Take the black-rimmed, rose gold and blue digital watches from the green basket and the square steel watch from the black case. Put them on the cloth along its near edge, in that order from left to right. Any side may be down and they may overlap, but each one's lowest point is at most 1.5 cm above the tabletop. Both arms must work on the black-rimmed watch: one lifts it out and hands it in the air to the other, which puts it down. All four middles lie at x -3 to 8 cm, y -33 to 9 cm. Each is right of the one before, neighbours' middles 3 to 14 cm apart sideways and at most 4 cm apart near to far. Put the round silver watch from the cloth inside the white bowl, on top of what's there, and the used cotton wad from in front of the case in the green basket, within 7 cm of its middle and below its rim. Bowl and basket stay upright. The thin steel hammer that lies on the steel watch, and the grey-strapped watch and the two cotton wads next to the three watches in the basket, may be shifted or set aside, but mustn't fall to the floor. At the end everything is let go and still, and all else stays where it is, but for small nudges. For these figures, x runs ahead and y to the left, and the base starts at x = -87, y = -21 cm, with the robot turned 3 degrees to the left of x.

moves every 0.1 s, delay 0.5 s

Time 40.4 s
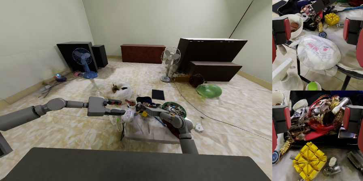C538 R531674397471558576594531512106e573629247 L466648372580550534537504407106e336585279 E500539

hold
hold
R503499503
R508499506
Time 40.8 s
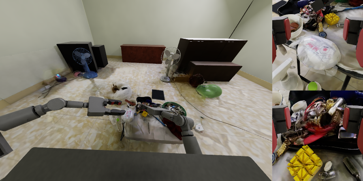C538 R533675399468558575594531516106e579630250 L466648372580550534537504407106e336585279 E500539

R511499509
R514498512
R505493501
R494488490
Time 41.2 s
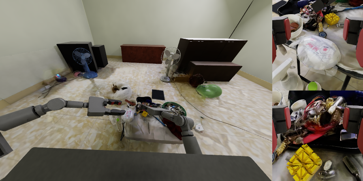C538 R532675399468559575594531516106e580630251 L466648372580550534537504407106e336585279 E500539

R489494482e499503488
R486501477e500504483
R491506485
R497510494
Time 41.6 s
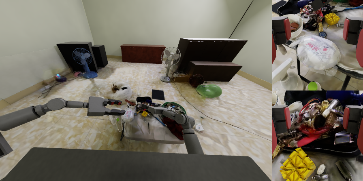C538 R536675401468559574594531516106e582630253 L466648372580550534537504407106e336585279 E500539

R499509499
R500508500
R499505500
R498501500e507501503
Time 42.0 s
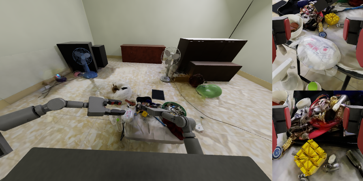C538 R531673394467559574594531517106e581631249 L466648372580550534537504407106e336585279 E500539

R494500500e506501504
R491500500
R489499500
R488499500
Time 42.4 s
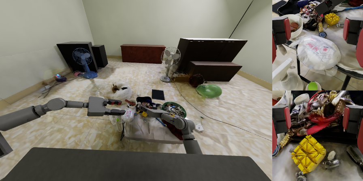C538 R531676394468558575594531516106e581632247 L466648372580550534537504407106e336585279 E500539

R489500500
R491500500
R494500500e504500505
R497500500e508501505
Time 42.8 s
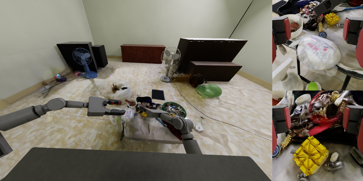C538 R529676395468558575594531516106e582632247 L466648372580550534537504407106e336585279 E500539

R500495500
R500489500
R505487499501502497500
R510486499502503494500
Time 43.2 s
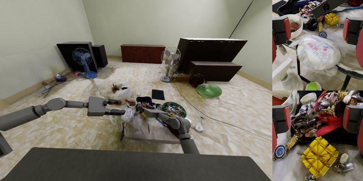C538 R524676395468558575594531516106e580631248 L466648372580550534537504407106e336585279 E500539

R519496498505505489500e496501489
R528506498508507485500e496502479
R528508498508507485500
R523507498506506487500
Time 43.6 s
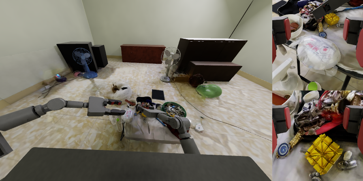C538 R524675394469559574594530516106e581632248 L466648372580550534537504407106e336585279 E500539

R516504499504504491500
R509502499503502494500e504501498
R504501500502501497500e507502502
R502501500
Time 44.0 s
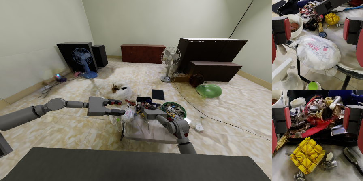C538 R533674393485557581599513509106e578632244 L466648372580550534537504407106e336585279 E500539

hold
hold
hold
R503495502499500496500
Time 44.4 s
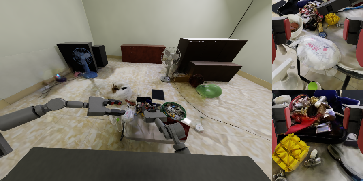C538 R538676392496553584600501505106e576632239 L466648372580550534537504407106e336585279 E500539

R505491504498500492500
R504497507499500491500
R502506507501500491500e501498516
R501509505501500495500e508501512
R501511503
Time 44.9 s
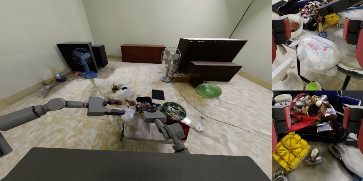C538 R538676392497553584600499505106e576632240 L466648372580550534537504407106e336585279 E500539

R501506505
R501501507
R501500508e507499514
R501500509e508499516
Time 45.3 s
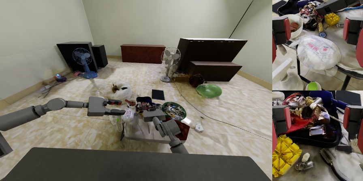C538 R539676395503554584599488505106e574631245 L466648372580550534537504407106e336585279 E500539

R502499507
R501499504
R500494501
R500488499
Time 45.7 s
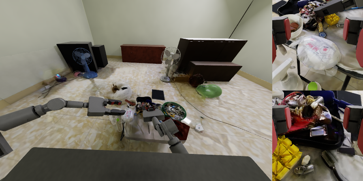C538 R540678397503554584599487504106e576631248 L466648372580550534537504407106e336585279 E500539

R500487493498500503500e510502503
R501487489497499507500e516504501
R500495489497499509500
R500502490497499510500
